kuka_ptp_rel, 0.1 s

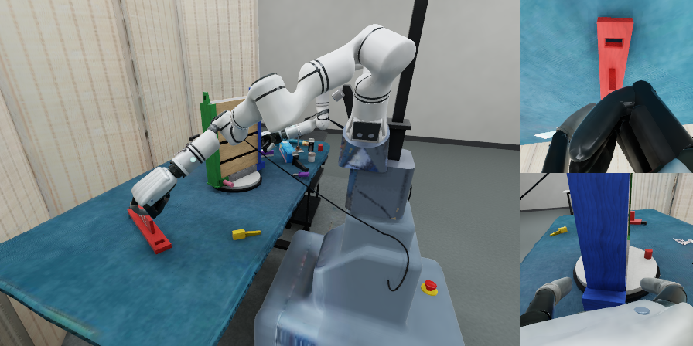R joints 56 -92 -26 -77 -47 75 55, 433 -171 99, 14 96 -25, 99 -16 -5, 79, tips -5 77 140, -13 144 153, -15 87 76, -34 79 72, -51 80 66. L joints -47 -90 -46 -65 -16 73 61, 512 425 97, 44 -26 -86, 47 88 -3, 23, tips 1 93 121, 21 118 149, 21 87 84, 37 78 73, 54 80 67. Camera 1 906 486, 34 -85 -40, -93 -37 -1

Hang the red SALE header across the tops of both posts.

R: GRIP(85.3)
L: PTP_REL {A1 0.01, A2 -0.29, A3 0.15, A4 0.92, A5 0.21, A6 -0.80, A7 -0.02}
L: GRIP(29.4)
